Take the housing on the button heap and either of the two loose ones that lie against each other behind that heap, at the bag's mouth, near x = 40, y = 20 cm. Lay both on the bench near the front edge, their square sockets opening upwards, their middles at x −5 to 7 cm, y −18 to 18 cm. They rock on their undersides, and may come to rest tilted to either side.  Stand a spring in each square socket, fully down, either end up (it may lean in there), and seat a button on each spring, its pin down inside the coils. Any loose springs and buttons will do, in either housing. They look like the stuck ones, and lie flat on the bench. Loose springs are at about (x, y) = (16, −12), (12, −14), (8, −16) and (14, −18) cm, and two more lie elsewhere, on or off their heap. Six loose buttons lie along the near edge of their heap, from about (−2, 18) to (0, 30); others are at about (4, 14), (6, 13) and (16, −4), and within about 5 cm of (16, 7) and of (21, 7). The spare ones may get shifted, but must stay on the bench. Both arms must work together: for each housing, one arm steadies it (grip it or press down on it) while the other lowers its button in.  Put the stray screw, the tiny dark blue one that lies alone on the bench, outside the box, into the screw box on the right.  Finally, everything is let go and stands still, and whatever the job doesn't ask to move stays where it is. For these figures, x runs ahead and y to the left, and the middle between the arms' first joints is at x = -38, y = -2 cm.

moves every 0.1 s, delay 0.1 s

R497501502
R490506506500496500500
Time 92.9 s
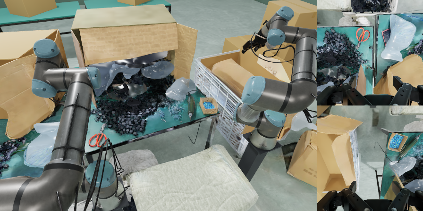C542 R644654540481588544406497465088 L393653445483588544406499465087

R478512513500492500500
R461522519501487500500
R442531524501482500500
R420541526501477500500
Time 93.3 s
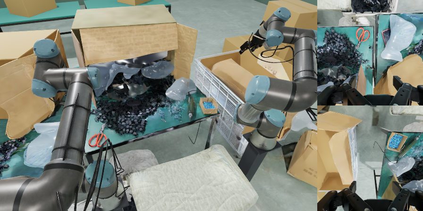C542 R639656543479588543408497460088 L393653445483588544406499465087

R398551522501473500500
R377560513502469500500
R400549506501475500500
R387555493502474500500
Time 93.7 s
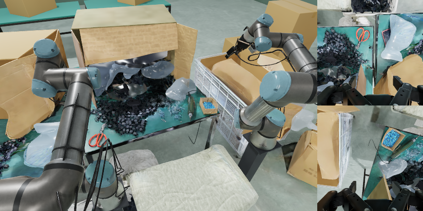C542 R617667549470587539419498441088 L393653445483588544406499465087

R376560476502472500500
R399549477501478500500
R386557460501475501500
R379562442501473501500
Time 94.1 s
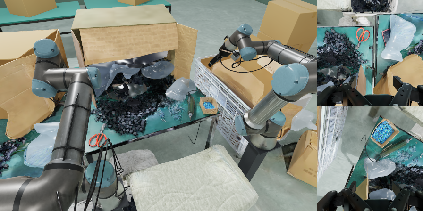C542 R590680546462587533433499425088 L393653445483588544406499465087

R403551449501478501500
R397556431501475501500
R398559416501475501500
R421547430501480501500
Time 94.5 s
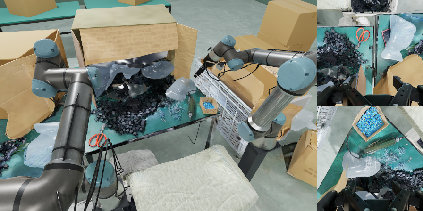C542 R564693534456586525450499413088 L393653445483588544406499465087

R422549418501479501500
R429548413501480501500
R435547410501480501500
R445542416501482501500
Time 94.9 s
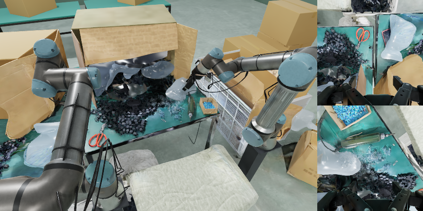C542 R544705515451585517466500406088 L393653445483588544406499465087

R460533433500486501500
R475522454500491501500
R486513473500495501500
R493507486
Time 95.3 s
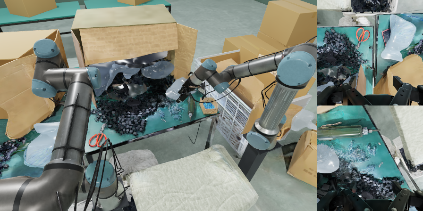C542 R534713499449585512478500403088 L393653445483588544406499465087

R497504493
R499502497
R500502498
hold
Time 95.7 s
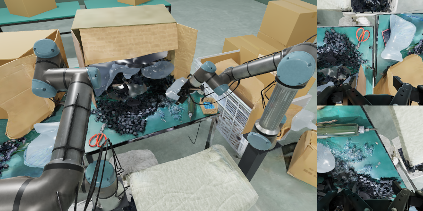C542 R532715496448585511480500402088 L393653445483588544406499465087

hold
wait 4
R499501500498502499500
R499504499496504498500
R498507498494508498500
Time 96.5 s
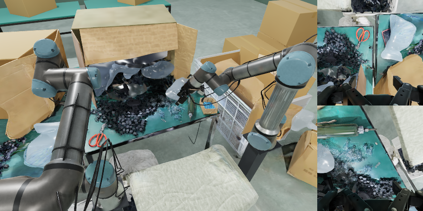C542 R532715495448585510479499402088 L393653445483588544406499465087

R497509497491512497500
R496513496489515496500
R495516495487519495500
R495519494485522495500
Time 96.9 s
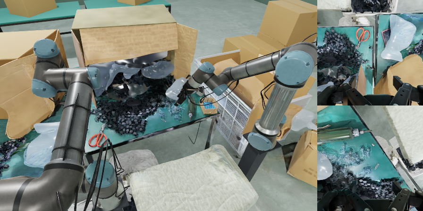C542 R532718494451587509471493405088 L393653445483588544406499465087

R494521493484525494500
R494523491483528493500
R494525490483531492500
R494527489482533491500
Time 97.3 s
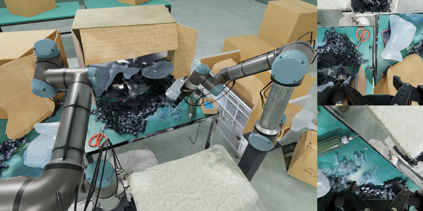C542 R530723493457590507452483414088 L393653445483588544406499465087

R495528489483535490500
R495529488483536490500
R495530487484538489500
R496530486485538489500
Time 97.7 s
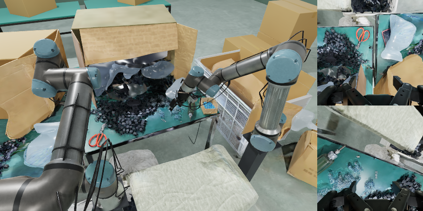C542 R529729490466594504428476435088 L393653445483588544406499465087

R496530486486539488500
R497530486487539488500
R497530486489539488500
R498529486490538488500
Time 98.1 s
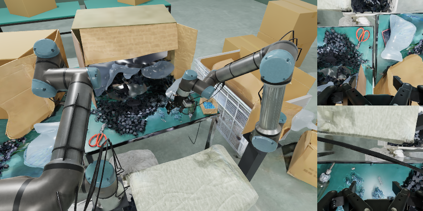C542 R528736487475597502411477460088 L393653445483588544406499465087

R499528486492537488500
R499526486494536488500
R499525486495534489500
R500523487496532489500
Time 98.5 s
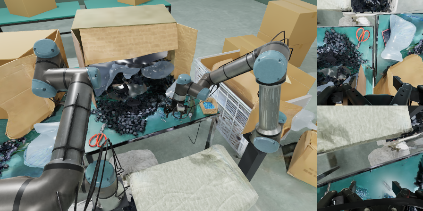C542 R528744483486599500401486496088 L393653445483588544406499465087

R500521488497529490500
R500519490498526491500
R500516491499523492500
R500513492500519494500
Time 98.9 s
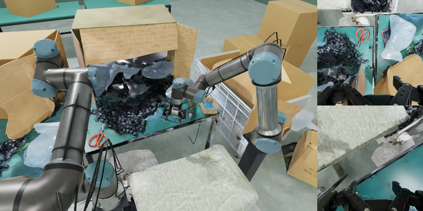C542 R528749480495600500402495521088 L393653445483588544406499465087

R500510494500515495500
R500507496500511497500
R500505497500507498500
R500503499500504499500
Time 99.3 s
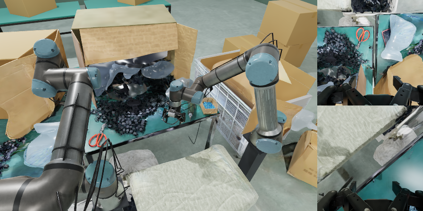C542 R528752479499600500406499534088 L393653445483588544406499465087

R499501499
hold
hold
hold
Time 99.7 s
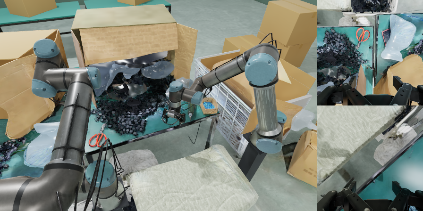C542 R528752478500600500407500537088 L393653445483588544406499465087

hold
hold
hold
R500501500500500500460
R501501500500500500460
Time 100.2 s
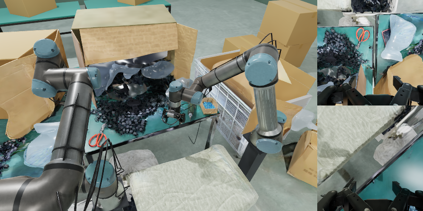C542 R528752478500600500407500537087 L393653445483588544406499465087

R500502500500499500460
R500503501
R500504501500497500460
R500504501500497500460
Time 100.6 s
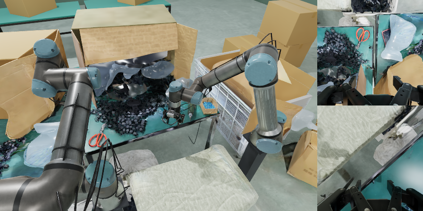C542 R528753478500600500407500537059 L393653445483588544406499465087

R500504500500497500468
R500504500500497500473
R500504500500498500475
R500504500500498500485
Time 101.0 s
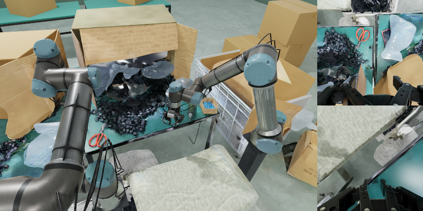C542 R528753478500600500406500534029 L393653445483588544406499465087

R500505500500498500500
R501504500
R501504500
R501504500
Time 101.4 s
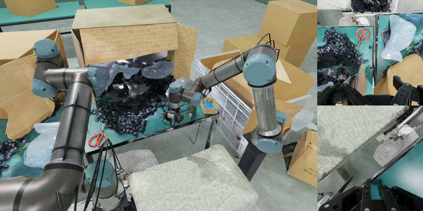C542 R527754478500600500405500533020 L393653445483588544406499465087

R501504500
R501505500
R501504500
R501504500
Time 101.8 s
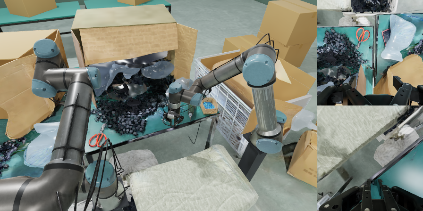C542 R528755478500600500405500532020 L393653445483588544406499465087

R500504500
R500504500
R500504500
R501504500
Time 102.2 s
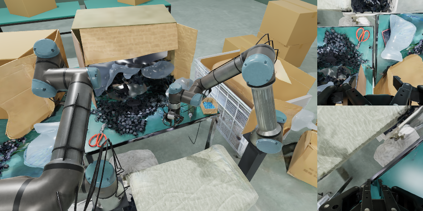C542 R527756478500600500405500532020 L393653445483588544406499465087

R501504500
R501504500
R500500500
hold
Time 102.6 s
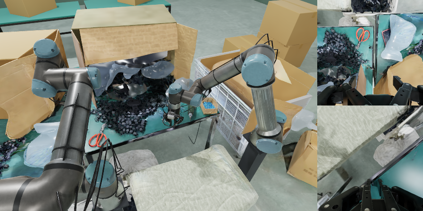C542 R527756479499600500405499532020 L393653445483588544406499465087

R500499500
hold
R500499500500500500480
R500499500500500500480
R500499500500500500480
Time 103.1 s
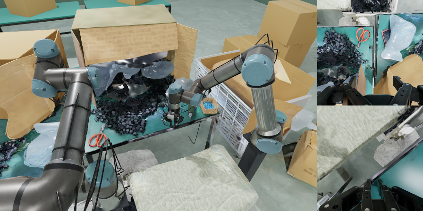C542 R527756478500600500405500532020 L393653445483588544406499465087

hold
R500499500500500501487
R500499500500500501495
R500495500500500501495
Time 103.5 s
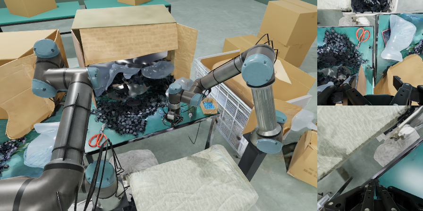C542 R527756478500600500405500532005 L393653445483588544406499465087

R500492500500500500495
R500487500
R501482500
R500471500
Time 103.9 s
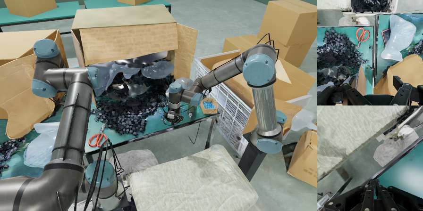C542 R527754478499600500405499532005 L393653445483588544406499465087

R500461500
R500453500
R500448500
R500459500
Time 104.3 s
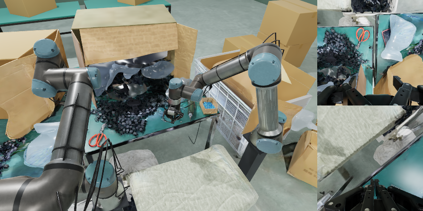C542 R527747478499600500405500532005 L393653445483588544406499465087

R500471500
R500483500
R500492500
R500496500
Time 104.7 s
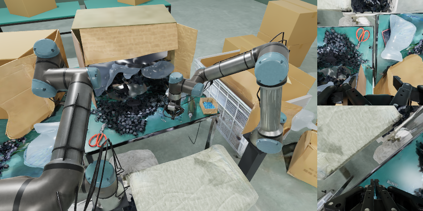C542 R527738478499600500405500532005 L393653445483588544406499465087

hold
hold
hold
hold
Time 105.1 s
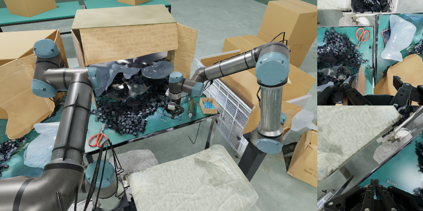C542 R527737478500600500405500532005 L393653445483588544406499465087

hold
R506500509
R523499530
R550497560
R582496587
R574497575
R596497583
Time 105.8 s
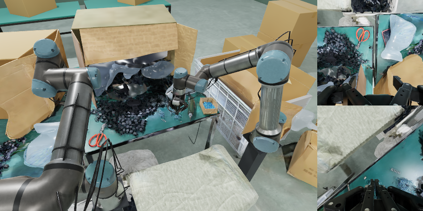C542 R537736490500600500405500532005 L393653445483588544406499465087

R615499583
R596500565
R609502561
R611504550
